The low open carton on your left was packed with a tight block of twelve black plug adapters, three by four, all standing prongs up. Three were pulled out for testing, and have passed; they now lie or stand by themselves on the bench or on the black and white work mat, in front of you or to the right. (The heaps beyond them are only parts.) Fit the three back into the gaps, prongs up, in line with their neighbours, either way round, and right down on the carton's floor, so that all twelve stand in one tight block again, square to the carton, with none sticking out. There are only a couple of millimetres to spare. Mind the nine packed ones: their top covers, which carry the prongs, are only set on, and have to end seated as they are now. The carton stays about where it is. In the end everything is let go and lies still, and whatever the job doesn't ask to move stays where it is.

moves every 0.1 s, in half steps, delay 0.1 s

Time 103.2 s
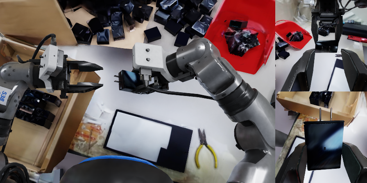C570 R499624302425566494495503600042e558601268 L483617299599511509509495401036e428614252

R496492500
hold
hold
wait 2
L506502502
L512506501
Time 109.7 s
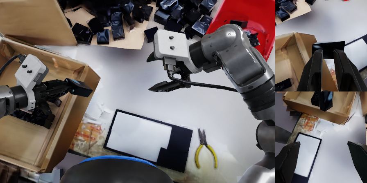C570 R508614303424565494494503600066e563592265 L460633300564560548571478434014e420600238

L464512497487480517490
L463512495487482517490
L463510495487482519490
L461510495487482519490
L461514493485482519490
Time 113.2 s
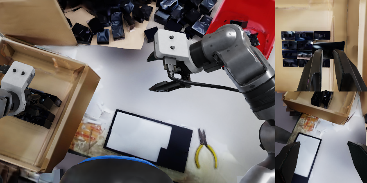C570 R508614303424565494495503600066e564591265 L435647296510590542595503470014e421597242

L492514501
L492510501
L492508501
L492510499
Re500490498 L490508499
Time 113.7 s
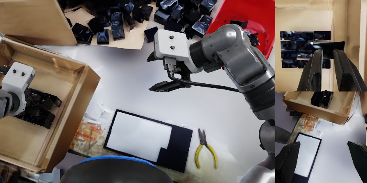C570 R508614303424565494495503600066e564591265 L435648296511590542595503470014e421598242

Re500490498 L492508499
L492504501
R496498500 L492504501
R498498500 L492504499
R498498500 L494504500
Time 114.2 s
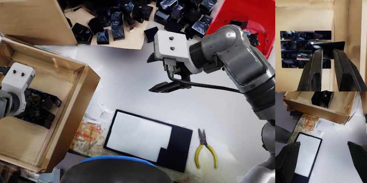C570 R508614302425565494494503600066e564590265 L435649296511590542596503470014e421598242

L492504501
L492504499
L492504499
L492502501
L492502501
L492502501
L492502499
L492502499
L492502499
L492502499
L492502501
L494502500
L494500500
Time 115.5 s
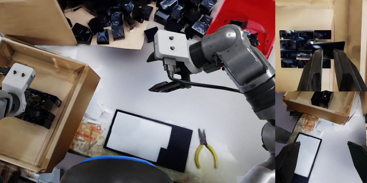C570 R508614303424565494495503600066e564590265 L435649296511590541596502471014e421598242

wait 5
L496506502
L494512502502500498490
L494510502
L496512502
L494512504
L494514502
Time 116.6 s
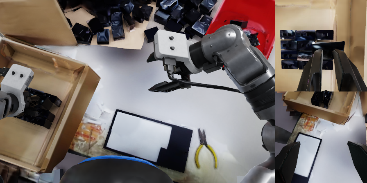C570 R508614303424565494495503600066e564590265 L433651297511590543596502471014e421598241

L500514502
L500514502500500496490
L500510500
L500506500
L502504500
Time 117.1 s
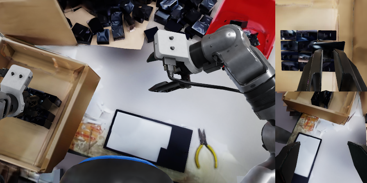C570 R508614303424565494495503600066e564590265 L432653297511590543596501472014e421599241

hold
hold
L502502500
L502502500
L502502500
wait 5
L504502500
L504504502
L506504502
L506504502
L504504500
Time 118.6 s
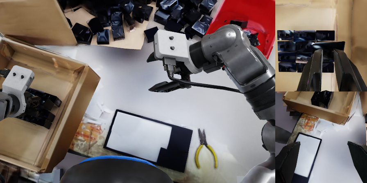C570 R508614303424565494495503600066e564590265 L433654297512590543596500471014e421600241

L506504500
L504502500
L504502498
L504500498
L504500498
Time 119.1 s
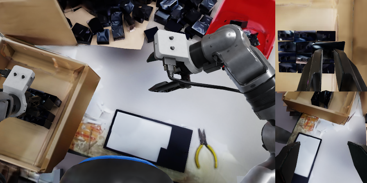C570 R508614303424565494495503600066e564590265 L433654297512590543596501472014e421600242

hold
hold
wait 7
L500502500
L498504500
L500506500
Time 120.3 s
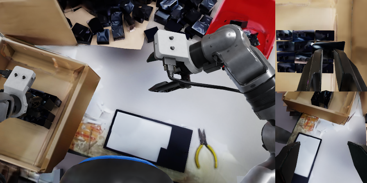C570 R508614303424565494495503600066e564590265 L433655297512590543596501471014e421600242

L500508500
L498510500
L500512500
L500514500
L498516500
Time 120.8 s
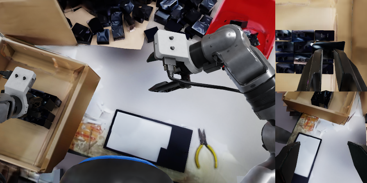C570 R508614303424565494495503600066e564590265 L434656297512590543596500471014e421601241

L498516500
L498518500
L498520500
L498522500
L498516500
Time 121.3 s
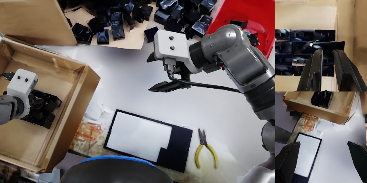C570 R508614303424565494495503600066e564590265 L433658297512589543596501472014e421602242

L498516500
L498518500
L498518500
L498518500
L498520500
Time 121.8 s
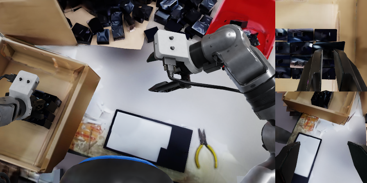C570 R508614303424565494495503600066e564590265 L433661297512589543596501472014e422604242

L498518498
L498518498
L498518500
L498518500
L498518500
